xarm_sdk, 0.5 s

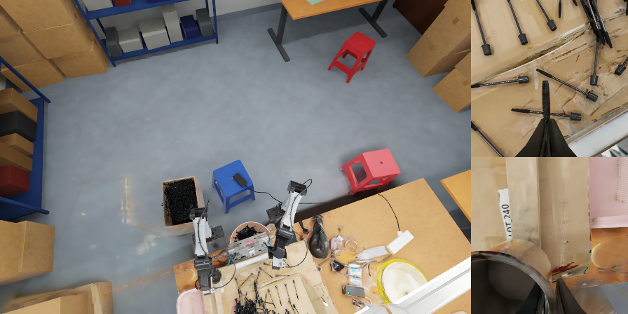R 246 -314 253, 31 -5 -95, -11 -99 1, 11. L 287 67 251, 56 -30 -77, -43 -90 4, 2. Camera 236 -154 1726, -40 13 -90, 31 95 0
right.set_servo_cartesian([245.6, -313.5, 252.7, 179.2, -18.4, -6.0])
right.set_gripper_position(93)
left.set_servo_cartesian([286.6, 66.7, 250.6, 177.1, -39.6, -23.9])
left.set_gripper_position(22)

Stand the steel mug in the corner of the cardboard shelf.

right.set_servo_cartesian([264.4, -249.3, 243.9, 179.8, -19.1, -0.5])
right.set_gripper_position(0)
left.set_servo_cartesian([294.2, 18.4, 283.0, 176.2, -47.6, -25.9])
left.set_gripper_position(0)
